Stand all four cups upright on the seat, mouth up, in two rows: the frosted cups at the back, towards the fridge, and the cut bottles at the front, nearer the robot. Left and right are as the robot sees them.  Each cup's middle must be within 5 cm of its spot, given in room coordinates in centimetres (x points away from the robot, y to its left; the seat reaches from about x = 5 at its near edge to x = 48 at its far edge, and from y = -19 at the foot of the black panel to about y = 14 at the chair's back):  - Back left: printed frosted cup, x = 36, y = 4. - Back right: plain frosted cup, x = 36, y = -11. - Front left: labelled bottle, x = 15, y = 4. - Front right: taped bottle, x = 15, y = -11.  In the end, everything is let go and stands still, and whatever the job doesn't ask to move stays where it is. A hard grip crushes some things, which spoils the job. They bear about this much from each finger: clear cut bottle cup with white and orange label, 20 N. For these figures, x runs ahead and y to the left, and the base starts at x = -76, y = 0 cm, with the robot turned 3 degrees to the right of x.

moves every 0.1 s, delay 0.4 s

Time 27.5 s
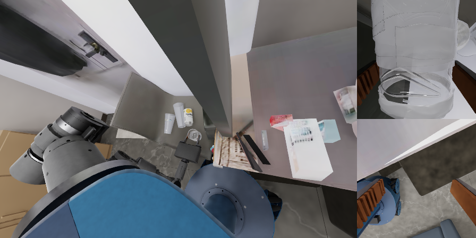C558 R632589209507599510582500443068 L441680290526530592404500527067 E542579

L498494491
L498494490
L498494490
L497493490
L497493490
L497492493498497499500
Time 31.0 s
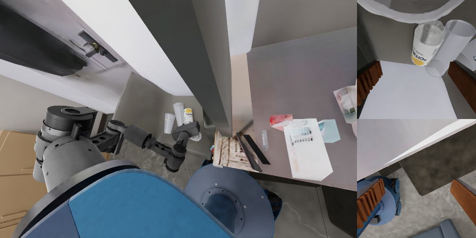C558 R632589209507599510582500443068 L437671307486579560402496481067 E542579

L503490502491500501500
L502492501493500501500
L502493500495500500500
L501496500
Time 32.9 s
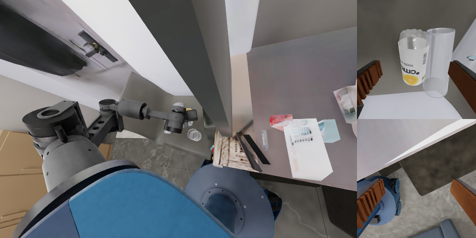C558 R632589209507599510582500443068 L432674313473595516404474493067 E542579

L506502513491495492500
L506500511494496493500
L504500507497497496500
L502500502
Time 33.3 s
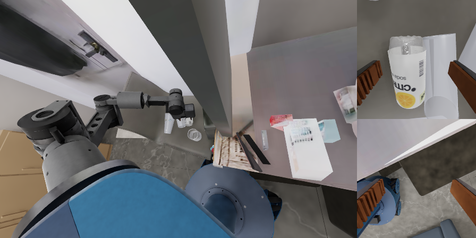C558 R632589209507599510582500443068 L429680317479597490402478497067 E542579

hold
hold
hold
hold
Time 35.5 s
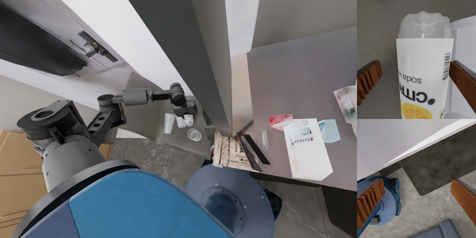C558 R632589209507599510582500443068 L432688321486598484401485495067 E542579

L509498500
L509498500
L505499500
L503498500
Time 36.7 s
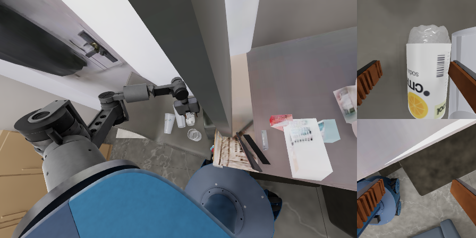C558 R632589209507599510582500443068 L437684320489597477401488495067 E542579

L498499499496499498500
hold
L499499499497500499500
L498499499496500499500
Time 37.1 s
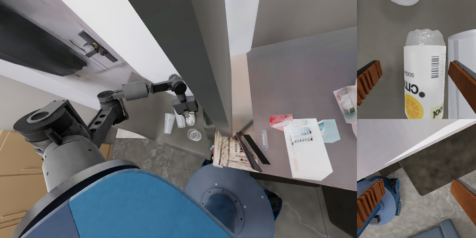C558 R632589209507599510582500443068 L436683320493595469401491495067 E542579

L498499499496499499500
L498500499496499498500
L498500499496499498500
L498499499496500498500
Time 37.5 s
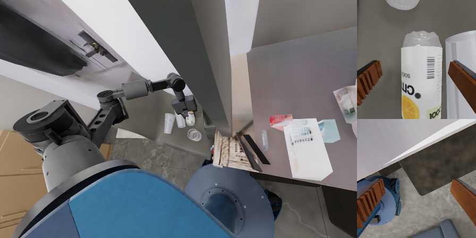C558 R632589209507599510582500443068 L435682320495593464400493495067 E542579

L499499499497500499500
L499500499497499499500
L498500499497500499500
L498499499497500499500
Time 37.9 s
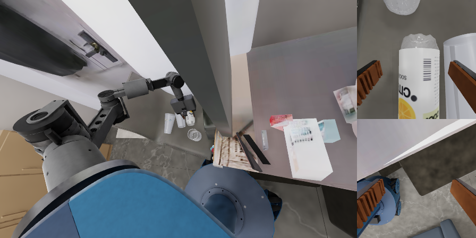C558 R632589209507599510582500443068 L434682319498591458400495494067 E542579

L499499499497499499500
hold
hold
hold
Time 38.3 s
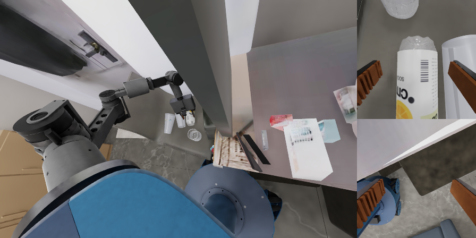C558 R632589209507599510582500443068 L433682319499589454400496495067 E542579

hold
hold
L500504500500501502500
L500507499499502504500
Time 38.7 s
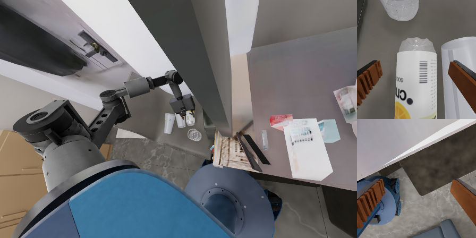C558 R632589209507599510582500443068 L433682319500588452400497494067 E542579

L500510499
L500513499
L500514499
L500513499
L500511500
L500510500
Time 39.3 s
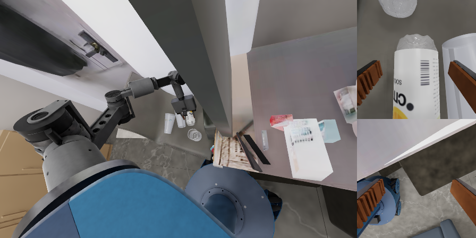C558 R632589209507599510582500443068 L433685319496587452400493496067 E542579

L500508499
L500506499
L500504500
L500503500
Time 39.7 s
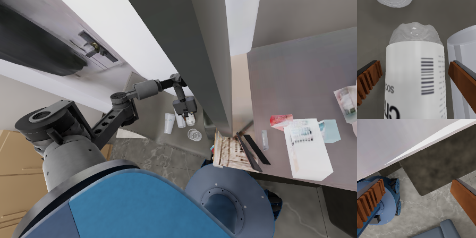C558 R632589209507599510582500443068 L432690319496587452400493496067 E542579

L500502500500500500495
L500501500500500500495
L500500500500500500495
L500500500500500500495
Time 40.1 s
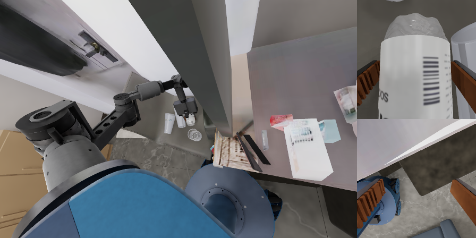C558 R632589209507599510582500443068 L432693319496587452400493496067 E542579

L500500500500499500495
L500500500500499500495
L500500500500500500495
L500500500500500500495
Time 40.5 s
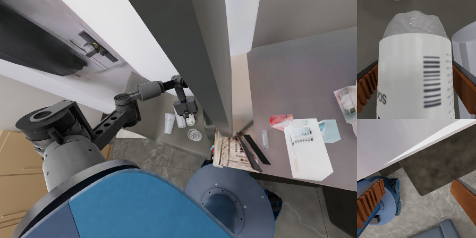C558 R632589209507599510582500443068 L432693319496587452400493496060 E542579

L500495500500500500508
L500489501
L500488501
L500488501
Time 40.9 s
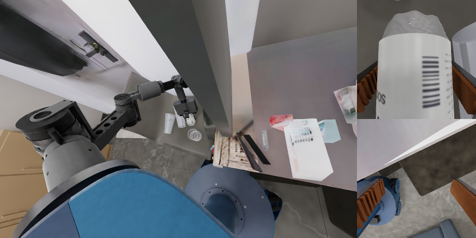C558 R632589209507599510582500443068 L432693319496587451400493495058 E542579

L497489498501502502500
L495490495502504504500
L494492494503506505500
L494492493504507505500
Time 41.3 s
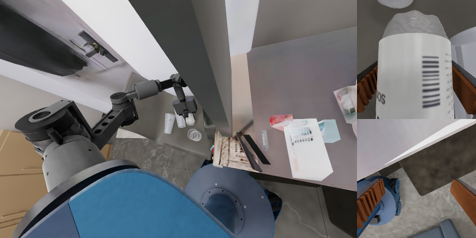C558 R632589209507599510582500443068 L432689318496587451400493496058 E542579

L495491493505508506500
L494491495507509507500
L497490497509509505500
L499489498510509504500
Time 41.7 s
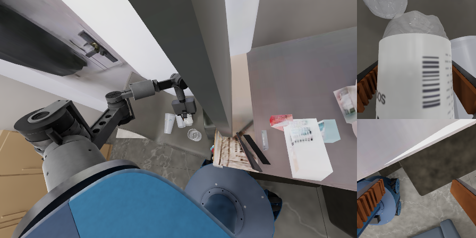C558 R632589209507599510582500443068 L430685315486589456401486503058 E542579

L502489500510508503500
L505490501510507502500
L506490501510506501500
L506490501509505500500
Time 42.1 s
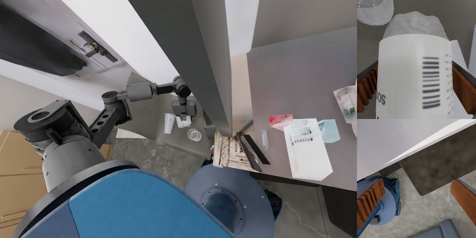C558 R632589209507599510582500443068 L429681314475592468403478512058 E542579

L503495501504503500500
hold
hold
hold
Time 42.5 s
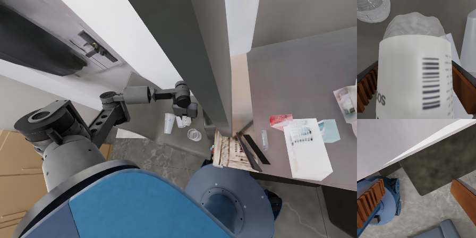C558 R632589209507599510582500443068 L431676314470594485405473518058 E542579

hold
L496500498501500501500
L487501492503500504500
L477501486506500508500
L471499482509501511500
L469496479512501511500
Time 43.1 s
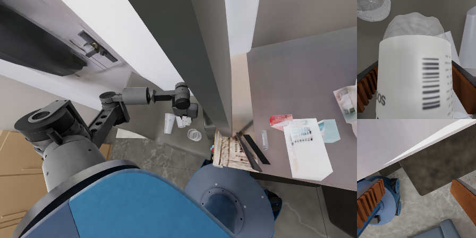C558 R632589209507599510582500443068 L431676314470595488406472519058 E542579

L470491479515500509500
L475486480517499506500
L481482482518499503500
L487479484518498500500
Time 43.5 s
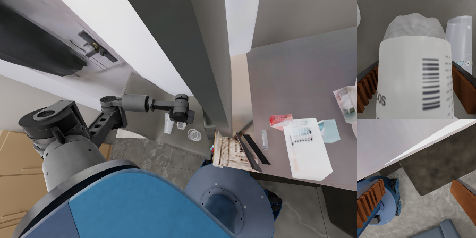C558 R632589209507599510582500443068 L421675308458591499410458514058 E542579

L491478486516496497500
L495480488514496496500
L497483491511496496500
L499490495506498497500
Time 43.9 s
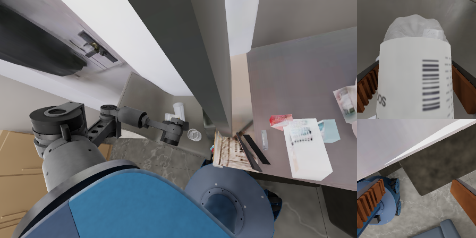C558 R632589209507599510582500443068 L411668300451584521413450499058 E542579

L500497498
hold
hold
hold
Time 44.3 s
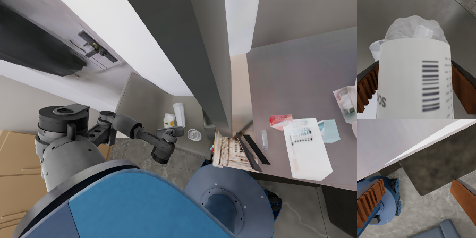C558 R632589209507599510582500443068 L409661296454582534411457485058 E542579

hold
L499502501501499500500
L498507504504497499500
L497514508509496499500
L495519510513495499500
L494522509516495498500
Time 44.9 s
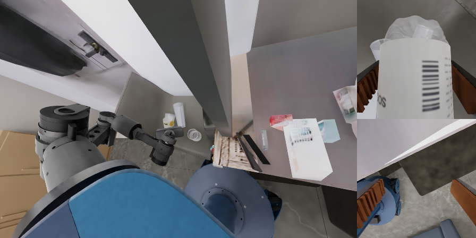C558 R632589209507599510582500443068 L409660295454582535411457484058 E542579

L492523508519496497500
L492522505520498496500
L492520501519500496500
L493517497518502495500
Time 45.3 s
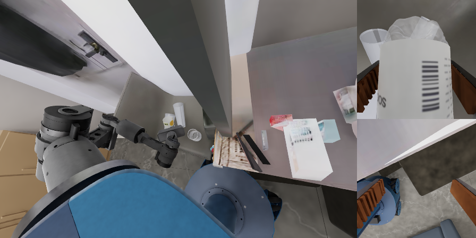C558 R632589209507599510582500443068 L407667299453576545412463470058 E542579

L496514491516505495500
L498511487514507495500
L500508485512507494500
L502506484508507495500
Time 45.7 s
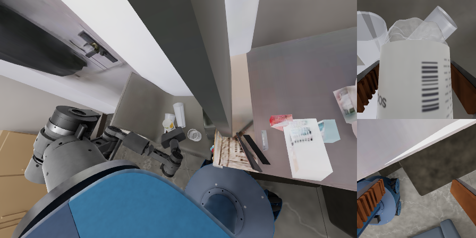C558 R632589209507599510582500443068 L403676302456562565411480459058 E542579

L502504487505506497500
L502502492503504498500
L501501496
hold
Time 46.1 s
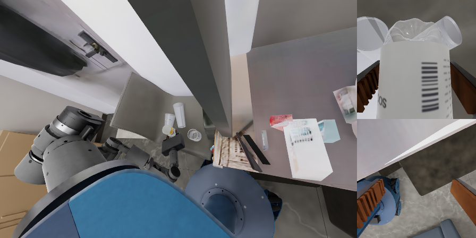C558 R632589209507599510582500443068 L402680296468551580407496465058 E542579

hold
hold
hold
L500502500
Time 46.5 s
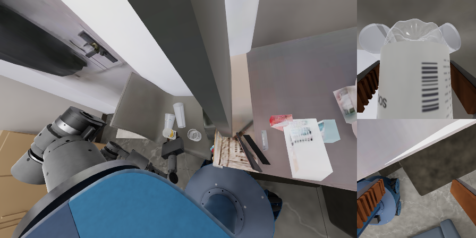C558 R632589209507599510582500443068 L403681294473548583405499469058 E542579

L500504500
L500509500
L500513500
L500512500
L500510500
L501507500
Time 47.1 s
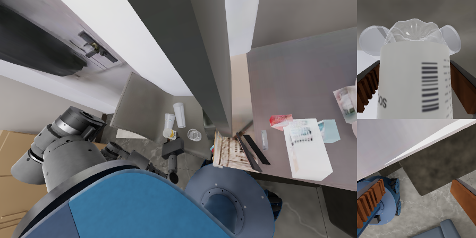C558 R632589209507599510582500443068 L403682293473548583405499469058 E542579

L501506500
L500505500
L500503500
L500501500500500500514
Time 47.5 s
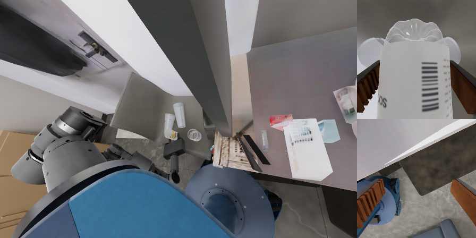C558 R632589209507599510582500443068 L403687293473548583405499469058 E542579

L500500501500500500509
hold
hold
hold
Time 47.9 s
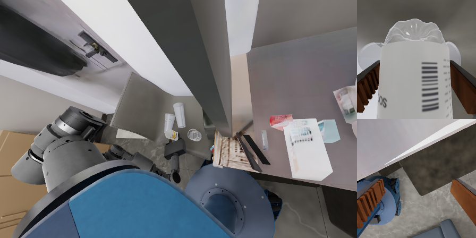C558 R632589209507599510582500443068 L403689293473548583405499469062 E542579

hold
L502497495
L504494490
L504493489
L503493489
L504492490
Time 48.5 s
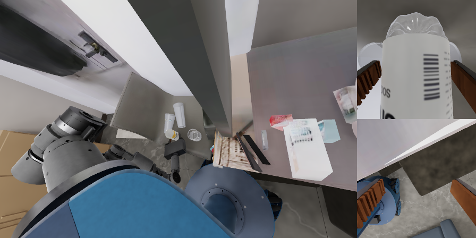C558 R632589209507599510582500443068 L403689293473548583405499469067 E542579

L504492490
L503491492496494501500
L503489494493489502500
L504489496491489502500
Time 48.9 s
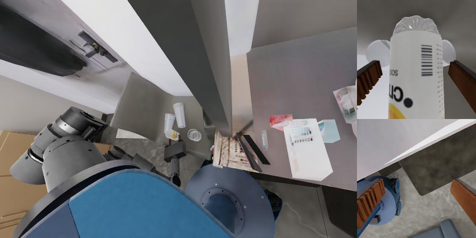C558 R632589209507599510582500443068 L405686289473548583405500469067 E542579

L505490496488489503500
L506491494488490502500
L506491494488493502500
L506491493489495502500
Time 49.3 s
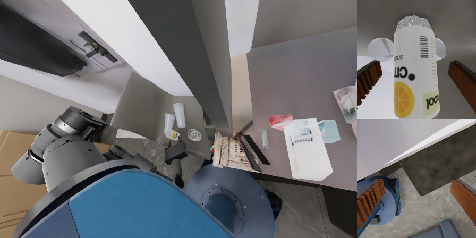C558 R632589209507599510582500443068 L406682285464554576409495460067 E542579

L506491493490496501500
L506491493490498501500
L506491493490499501500
L506491493491499501500
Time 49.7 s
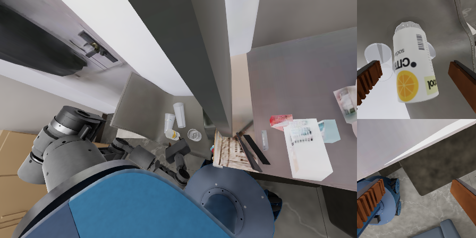C558 R632589209507599510582500443068 L409678282452565560415483450067 E542579

L505490493491500501500
L504490493491501501500
L504490494492501501500
L503494497496500500500
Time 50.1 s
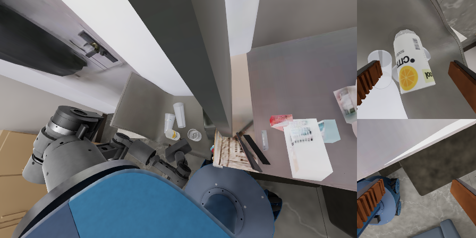C558 R632589209507599510582500443068 L411674279450572547417474451067 E542579

hold
hold
hold
L500500503499501501500
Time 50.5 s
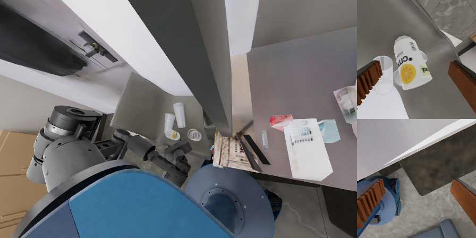C558 R632589209507599510582500443068 L414669275449577538417467455067 E542579

L500501512496503503500
L500500523492506505500
L501497531489508506500
L501494537487509507500
L502490539485509506500
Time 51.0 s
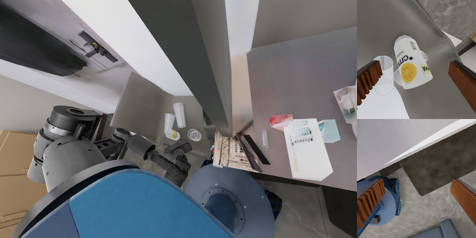C558 R632589209507599510582500443068 L413669278448577538417464458067 E542579

L503486537484509505500
L505483533484508503500
L506482527485507501500
L506482521487506500500
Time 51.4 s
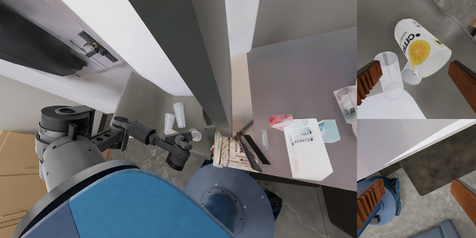C558 R632589209507599510582500443068 L414668291445578530416450477067 E542579

L505485515490504499500
L503491508494502499500
L501496503
hold
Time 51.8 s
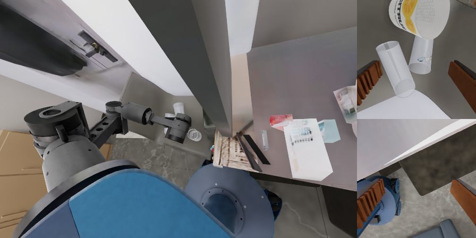C558 R632589209507599510582500443068 L416661304445582518417444501067 E542579

hold
hold
hold
L499503500499499500500
